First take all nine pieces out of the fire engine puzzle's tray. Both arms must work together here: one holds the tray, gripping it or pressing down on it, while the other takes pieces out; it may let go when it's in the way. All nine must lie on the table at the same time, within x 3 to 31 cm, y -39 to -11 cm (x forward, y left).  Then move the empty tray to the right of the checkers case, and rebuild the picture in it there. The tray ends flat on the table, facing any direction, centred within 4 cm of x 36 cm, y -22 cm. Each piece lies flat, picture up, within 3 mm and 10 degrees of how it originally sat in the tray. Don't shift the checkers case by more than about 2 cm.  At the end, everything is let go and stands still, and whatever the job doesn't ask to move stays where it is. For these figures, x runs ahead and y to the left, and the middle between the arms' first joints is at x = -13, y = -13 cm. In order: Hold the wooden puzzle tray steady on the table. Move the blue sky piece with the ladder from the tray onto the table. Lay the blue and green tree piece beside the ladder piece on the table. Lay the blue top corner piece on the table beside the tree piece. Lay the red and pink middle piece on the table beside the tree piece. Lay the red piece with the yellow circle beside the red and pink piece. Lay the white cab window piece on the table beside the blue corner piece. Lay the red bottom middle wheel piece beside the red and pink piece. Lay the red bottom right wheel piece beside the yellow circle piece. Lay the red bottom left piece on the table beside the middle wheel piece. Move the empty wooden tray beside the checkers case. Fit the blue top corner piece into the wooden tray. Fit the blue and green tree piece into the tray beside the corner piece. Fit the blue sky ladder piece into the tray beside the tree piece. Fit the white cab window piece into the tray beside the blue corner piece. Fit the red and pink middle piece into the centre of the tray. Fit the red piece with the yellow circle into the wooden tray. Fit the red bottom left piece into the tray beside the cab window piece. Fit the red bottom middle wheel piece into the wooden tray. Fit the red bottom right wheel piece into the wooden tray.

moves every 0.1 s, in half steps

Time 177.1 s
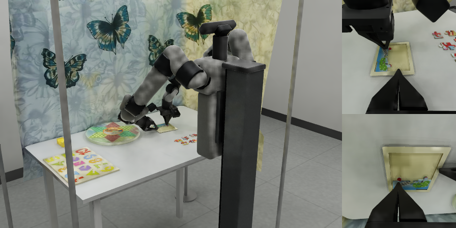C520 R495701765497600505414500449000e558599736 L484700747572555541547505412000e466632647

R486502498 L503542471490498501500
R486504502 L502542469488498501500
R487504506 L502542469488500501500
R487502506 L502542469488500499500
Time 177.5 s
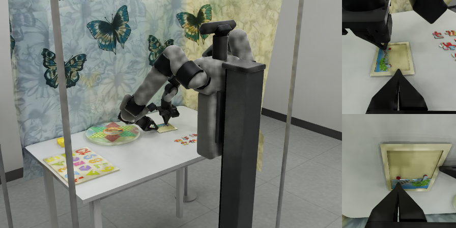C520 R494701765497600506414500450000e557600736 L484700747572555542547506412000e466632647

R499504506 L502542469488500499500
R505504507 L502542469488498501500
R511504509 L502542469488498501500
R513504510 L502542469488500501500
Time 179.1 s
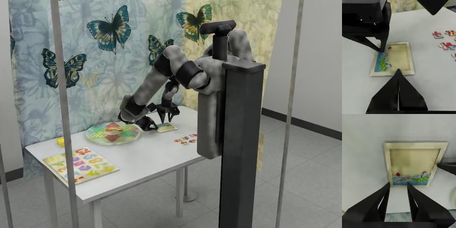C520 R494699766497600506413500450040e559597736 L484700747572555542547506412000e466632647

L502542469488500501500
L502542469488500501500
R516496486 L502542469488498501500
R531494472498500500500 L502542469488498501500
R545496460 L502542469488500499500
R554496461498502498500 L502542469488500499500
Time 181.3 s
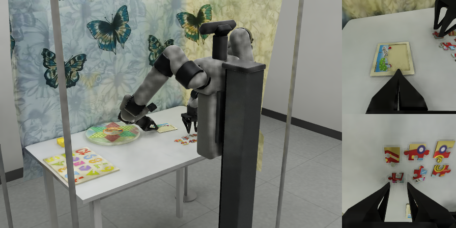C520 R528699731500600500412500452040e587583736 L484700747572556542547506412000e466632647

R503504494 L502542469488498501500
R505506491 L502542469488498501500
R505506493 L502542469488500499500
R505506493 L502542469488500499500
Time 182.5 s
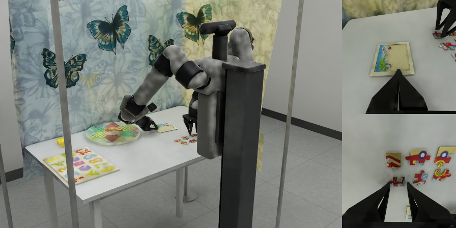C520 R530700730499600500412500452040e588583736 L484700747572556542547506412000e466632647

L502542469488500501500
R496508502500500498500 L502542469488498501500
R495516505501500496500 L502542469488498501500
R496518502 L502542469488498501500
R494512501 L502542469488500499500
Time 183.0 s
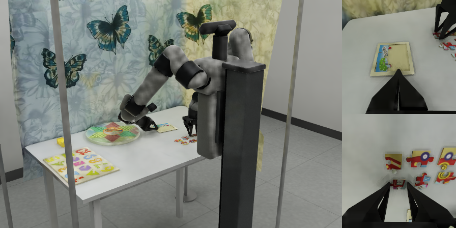C520 R530702730501600500412501452040e587584736 L484700747572556542547506412000e466632647

R494506503 L502542469488500499500
R495504505 L502542469488500499500
R495504505500500500481 L502542469488500501500
R495504505500500500481 L502542469488500501500
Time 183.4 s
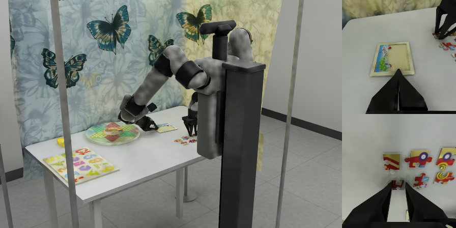C520 R530702729500600500413500452030e586585737 L484700747572556542547506412000e466632647

R499504506502500498491 L502542469488498499500
R501500506502500498495 L502542469488498499500
R502498504500500498495 L502542469488500501500
R500498502500500498495 L502542469488500501500
R500486500500500498505 L502542469488498501500
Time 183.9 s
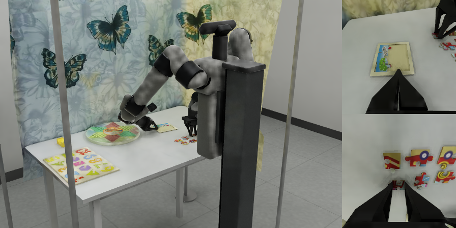C520 R530702730500600500412500452028e586585737 L484700747572556542547506412000e466632647

R502472500 L502542469488498499500
R502478502 L502542469488500499500
R500490500 L502542469488500499500
L502542469488500499500
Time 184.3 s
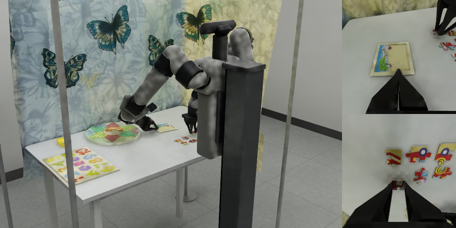C520 R530699731500600501413501451028e587582736 L484700747572556542547506412000e466632647

R504500498 L502542469488498501500
R504500498 L502542469488498501500
R504500498 L502542469488498501500
L502542469488500499500
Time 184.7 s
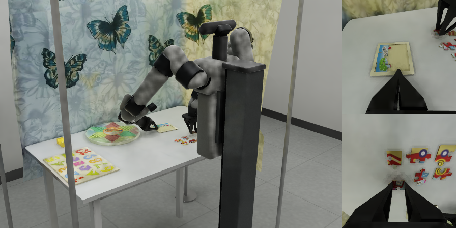C520 R530699731501600501413501451028e587582736 L484700747572556542547506412000e466632647

L502542469488500499500
L502542469488500499500
L502542469488500499500
L502542469488500501500
R481496508500500502500 L502542469490498501500
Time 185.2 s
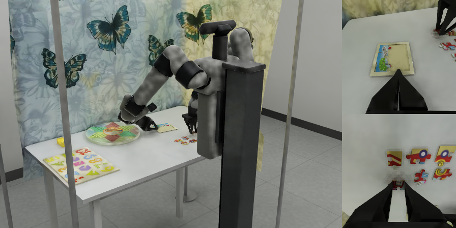C520 R530699730501600500413501451028e587582736 L484700747572556542547506412000e466632647

R464492515499500504500 L502542469490498501500
R443494527499498506500 L502542469488500501500
R435500526497498506500 L502542469488500499500
R436502524497498504500 L502542469488500499500
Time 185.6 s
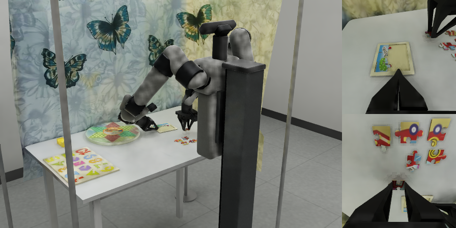C520 R519697737498600500413498451028e582584737 L484700747572555542547506412000e466632647

R436502522497498504500 L502542469488500501500
R432504524497498506500 L502542469488500501500
R432504524495498507500 L502542469488500501500
R432504524495496507500 L502542469488500501500
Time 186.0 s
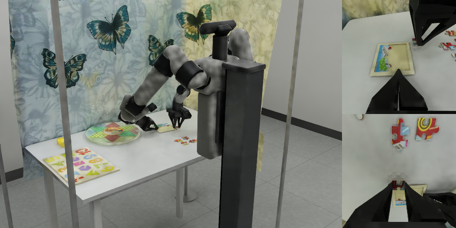C520 R507697744495600498413494451028e574589738 L484700747572555542547506412000e466632647

R434504522495496507500 L502542469488500501500
R440506519497498506500 L502542469488500501500
R457506511 L502542469488500501500
R465506508 L502542469488500501500
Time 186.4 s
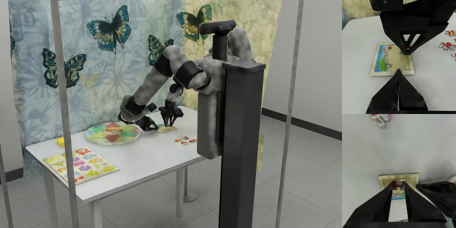C520 R497697748492600495413490451028e567593738 L484700747572555542547506412000e466632647

R469506510498496502500 L502542469488500501500
R469504512 L502542469488500501500
R477506507 L502542469488500501500
R480506504499498504500 L502542469488500501500
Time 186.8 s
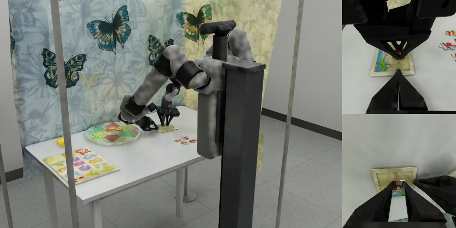C520 R492697751491599494414489451028e563596737 L484700747572555542547506412000e466632647

R482504502 L502542469488500501500
R484504504 L502542469488500501500
R488502501 L502542469488500501500
R490506499 L502542469488500501500
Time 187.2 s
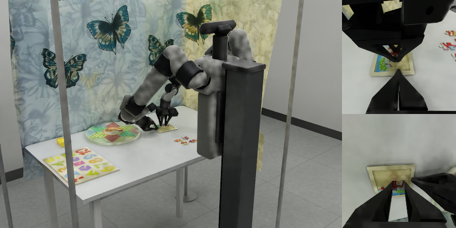C520 R490698752490599494414488451028e561597737 L484700747572555542547506412000e466632647

R490510501 L502542469488500501500
R488512501 L502542469488500501500
R490508497 L502542469488500501500
R492504497 L502542469488500501500
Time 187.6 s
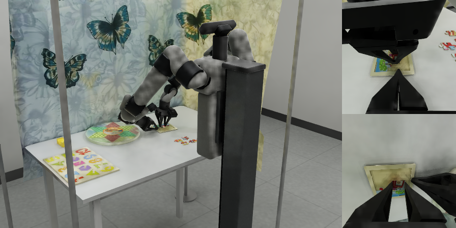C520 R490699752490599494414488451027e560598737 L484700747572555542547506412000e466632647

R494502499 L502542469488500501500
R496502499 L502542469488500501500
R496502497 L502542469488500501500
R496502497 L502542469488500501500
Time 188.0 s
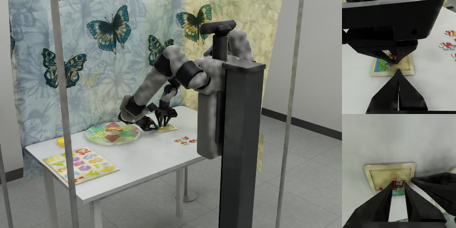C520 R489699752490599494414488451027e560598737 L484700747572555542547506412000e466632647

R496502499 L502542469488500501500
L502542469488500501500
L502542469488500501500
L502542469488500501500
L502542469488500501500
R498502500 L502542469488500501500
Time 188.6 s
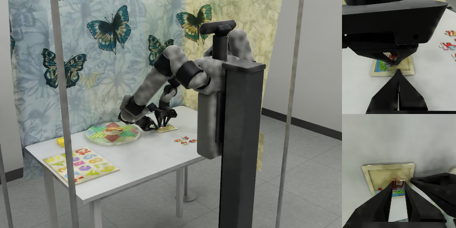C520 R489699752490599494414488450027e560599737 L484700747572555542547506412000e466632647

R498504498 L502542469488500501500
R498506498 L502542469488500501500
R498506500 L502542469488500501500
R500504500500500502514 L502542469488500501500
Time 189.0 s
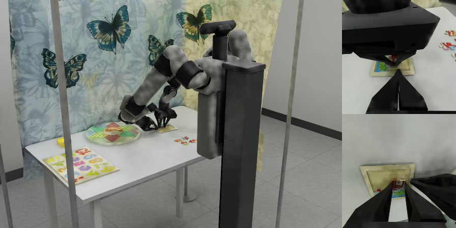C520 R489700752489599494414488450029e559599736 L484700747572555542547506412000e466632647

R500502498500500502508 L502542469488500501500
L502542469488500501500
L502542469488500501500
L502542469488500501500
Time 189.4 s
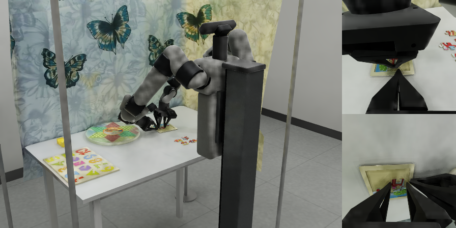C520 R488700752489599494414487450036e559599736 L484700747572555542547506412000e466632647

L502542469488500501500
R502496502 L502542469488500501500
R502490502 L502542469488500501500
R502492504495500507464 L502542469488500501500
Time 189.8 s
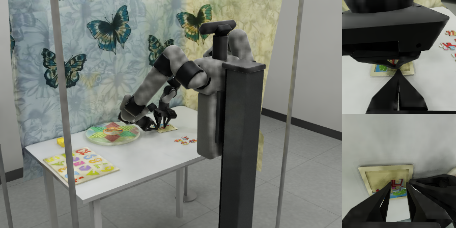C520 R488700751488599493415486450028e560599737 L484700747572555542547506412000e466632647

R504498501492500513464 L502542469488500501500
R511502511490500515480 L502542469488500501500
R518508512490500515500 L502542469488500501500
R513514506493502507500 L502542469488500501500
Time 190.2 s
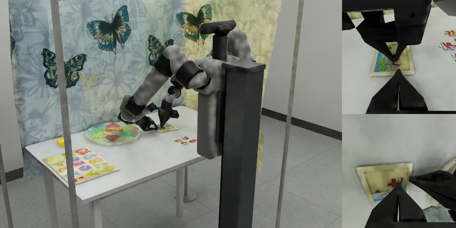C520 R488700752477597487417474450000e563600738 L484700747572555542547506412000e466632647

R511516507 L502542469488500501500
R494506499 L502542469488500501500
R485504492 L502542469488500501500
R480502486 L502542469488500501500
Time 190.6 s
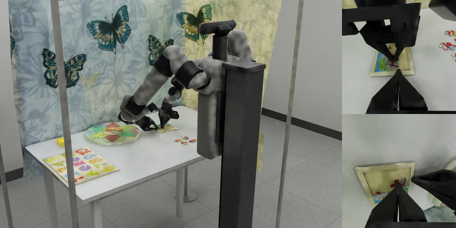C520 R488701752477596487417473452000e562602737 L484700747572555542547506412000e466632647

R478500483 L502542469488500501500
R483502494 L502542469488500501500
R485502506 L502542469488500501500
R489500509 L502542469488500501500
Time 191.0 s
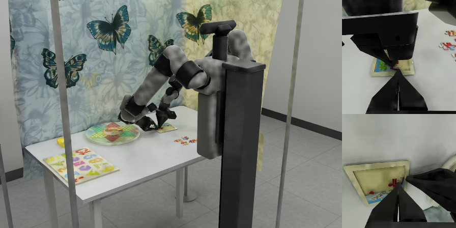C520 R485701752477596487417473452000e560602737 L484700747572555542547506412000e466632647

R489500509 L502542469488500501500
R488490503 L502542469488500501500
R490482499 L502542469488500501500
R504484500 L502542469488500501500
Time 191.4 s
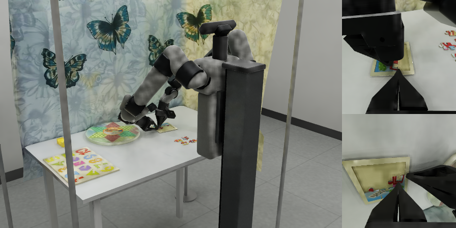C520 R484700754477596487416474452000e558603736 L484700747572555542547506412000e466632647

R512486503 L502542469488500501500
R519490506 L502542469488500501500
R519498506 L502542469488500501500
R514496502505500489540 L502542469488500501500
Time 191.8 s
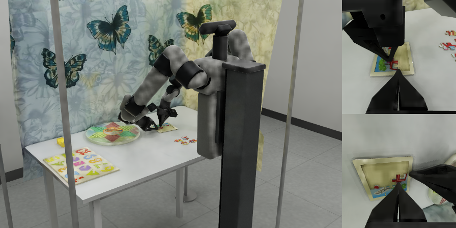C520 R487699755479597488416475452005e560601737 L484700747572555542547506412000e466632647

R510494499510498481540 L502542469488500501500
R508492501512498480532 L502542469488500501500
R502492500512500482511 L502542469488500501500
R508494501513500478500 L502542469488500501500
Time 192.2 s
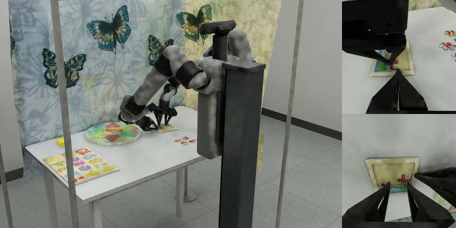C520 R489699756491599494414489450040e559599736 L484700747572555542547506412000e466632647

R506494497512498480500 L502542469488500501500
R496494497507498489500 L502542469488500501500
R496496499 L502542469488500501500
L502542469488500501500
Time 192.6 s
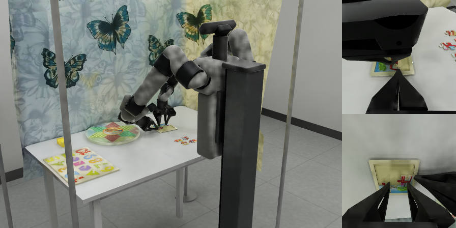C520 R490698755499600499414499449040e556598735 L484700747572555542547506412000e466632647

L502542469488500501500
L502542469488500501500
L502542469488500501500
L502542469488500501500
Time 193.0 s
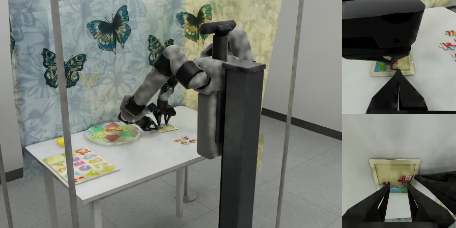C520 R490698755500600500414500449040e556598735 L484700747572555542547506412000e466632647

L502542469488500501500
L502542469488500501500
L502542469488500501500
L502542469488500501500
R514498486 L502542469488500501500
R527494473 L502542469488500501500
R541494455498502500500 L502542469488500501500
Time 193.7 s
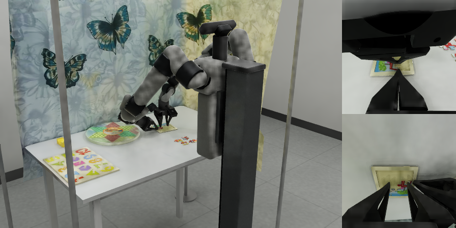C520 R492698750500600500414500449040e559595736 L484700747572555542547506412000e466632647

R549494458 L502542469488500501500
R548498462 L502542469488500501500
R545498460500504500500 L502542469488500501500
R547496454 L502542469488500501500
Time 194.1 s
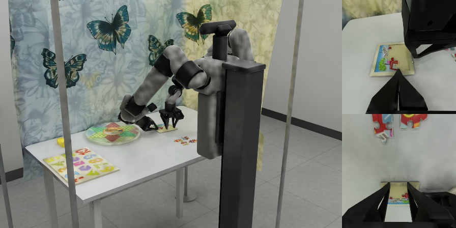C520 R501698741500600500413500451040e568591737 L484700747572555542547506412000e466632647

R545498454 L502542469488500501500
R543498458498504502500 L502542469488500501500
R543496454 L502542469488500501500
R543498452 L502542469488500501500
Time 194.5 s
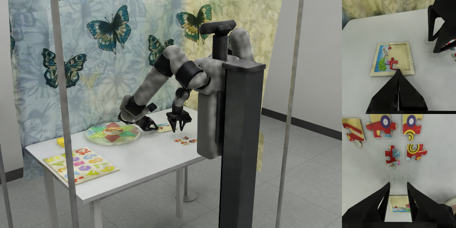C520 R511698731501600500412501452040e574587737 L484700747572555542547506412000e466632647

R534498462500502502500 L502542469488500501500
R525498473 L502542469488500501500
R521498475 L502542469488500501500
R518500480498502502500 L502542469488500501500
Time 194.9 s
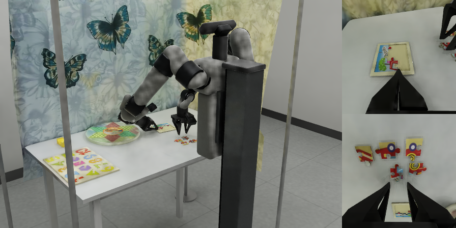C520 R516698726501600500411501454040e578585737 L484700747572555542547506412000e466632647

R514498484 L502542469488500501500
R512498484 L502542469488500501500
R505498491 L502542469488500501500
R503500494 L502542469488500501500
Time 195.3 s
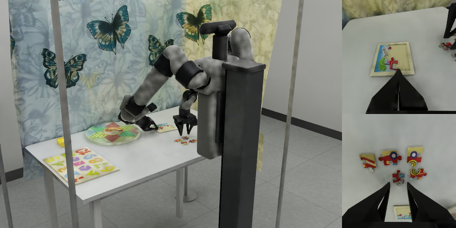C520 R518699723501600499411500455040e579585737 L484700747572555542547506412000e466632647

R503502494 L502542469488500501500
R507504489 L502542469488500501500
R506504487 L502542469488500501500
R506504487 L502542469488500501500
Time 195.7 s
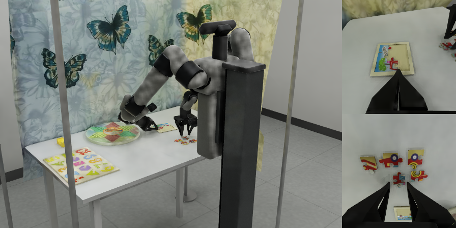C520 R519699722501600500411501455040e580585737 L484700747572555542547506412000e466632647

R503502492 L502542469488500501500
R501500496 L502542469488500501500
L502542469488500501500
L502542469488500501500
R500500496 L502542469488500501500
R500500496 L500542470488498501500
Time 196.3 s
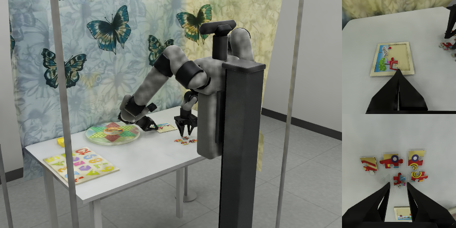C520 R520699722500600500411500455040e580585737 L484700747572555542547506412000e466632647

L502542469488500501500
L502542469488500501500
L502542469488500501500
L502542469488500501500
R496500502502502498500 L502542469488500501500
R493500507 L502542469488500501500
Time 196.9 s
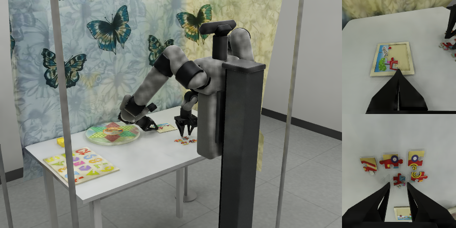C520 R520699722500600500411500455040e580585737 L484700747572555542547506412000e466632647

R495508505 L502542469488500501500
R492514503 L502542469488500501500
R494516503 L502542469488500501500
R492512503 L502542469488500501500
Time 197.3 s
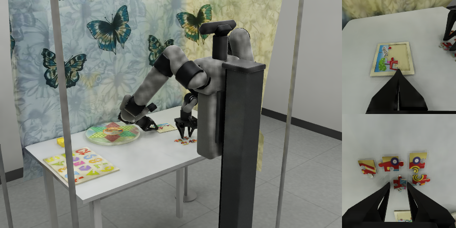C520 R520702721501600500411501455040e579587737 L484700747572555542547506412000e466632647

R493506505 L502542469488500501500
R493502505 L502542469488500501500
R493500507502500500482 L502542469488500501500
R493500507502500500482 L502542469488500501500
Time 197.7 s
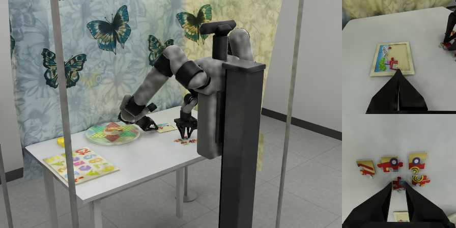C520 R520702721501600500411501455029e579587737 L484700747572555542547506412000e466632647

R495500507502500500491 L502542469488500501500
R495500507502500500495 L502542469488500501500
R495500505502500500495 L502542469488500501500
R495500505502500500495 L500542470488500501500
R493486505502500500505 L502542469488500501500
R493472505 L502542469488500501500
R497476504 L502542469488500501500
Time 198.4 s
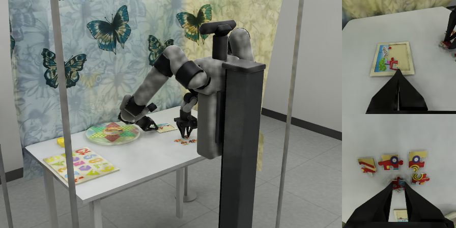C520 R519700722501600501411501454027e579586737 L484700747572555542547506412000e466632647

R496486502 L502542469488500501500
R500496502 L502542469488500501500
L502542469488500501500
L502542469488500501500
L502542469488500501500
